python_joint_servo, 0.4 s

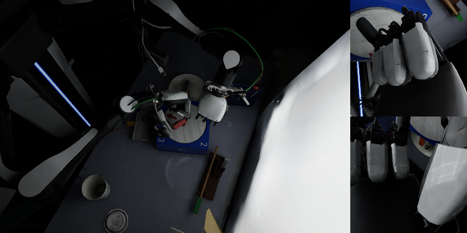R joints -8 -87 53 -60 -29 -45, 424 76 176, 7 -4 -100, -44 -90 1, 50, tips 43 110 73, 47 34 79, 26 77 10, 41 75 -2, 54 74 -18. L joints 0 -85 118 139 -83 -27, 504 202 154, -51 35 -79, 3 -91 -42, 23, tips 40 -95 74, 40 -45 77, 23 -72 14, 36 -75 1, 53 -72 -12. Camera 560 -223 948, -18 37 -91, 90 44 0
right.servo_j([-0.131, -1.510, 0.924, -1.045, -0.510, -0.786])
right.gripper.move(0.050)
right.move_thumb(0.043, 0.110, 0.073)
right.move_index(0.047, 0.034, 0.079)
right.move_middle(0.026, 0.077, 0.010)
right.move_ring(0.041, 0.075, -0.002)
right.move_little(0.054, 0.074, -0.018)
left.servo_j([-0.003, -1.490, 2.052, 2.425, -1.445, -0.472])
left.gripper.move(0.023)
left.move_thumb(0.040, -0.095, 0.074)
left.move_index(0.040, -0.045, 0.077)
left.move_middle(0.023, -0.072, 0.014)
left.move_ring(0.036, -0.075, 0.001)
left.move_little(0.053, -0.072, -0.012)

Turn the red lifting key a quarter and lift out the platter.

right.servo_j([-0.141, -1.526, 0.928, -0.874, -0.462, -1.214])
right.gripper.move(0.000)
right.move_thumb(0.042, 0.110, 0.073)
left.gripper.move(0.019)
